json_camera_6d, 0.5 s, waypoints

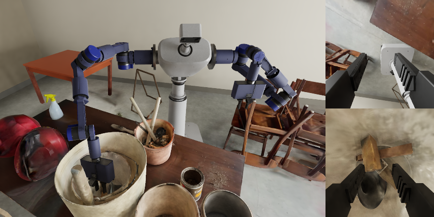R -282 365 804, 4 96 26, -92 -7 38, 36. L 444 -11 981, 0 82 57, -100 1 -2, 35. Base. Camera 862, 0 -83 -56
{"right": {"position": [-0.282, 0.365, 0.804], "rotation": [-0.384, 0.257, -0.887, -0.923, -0.070, 0.379], "gripper": 0.036}, "left": {"position": [0.444, -0.011, 0.981], "rotation": [0.019, 0.566, -0.824, -1.000, 0.012, -0.016], "gripper": 0.035}, "base": [0.000, 0.000, 0.000]}

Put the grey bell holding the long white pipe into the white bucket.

{"right": {"position": [-0.270, 0.286, 0.780], "rotation": [-0.445, 0.317, -0.838, -0.895, -0.135, 0.424], "gripper": 0.035}, "left": {"position": [0.445, -0.010, 0.982], "rotation": [0.019, 0.566, -0.824, -1.000, 0.012, -0.016], "gripper": 0.034}, "base": [0.000, 0.000, 0.000]}
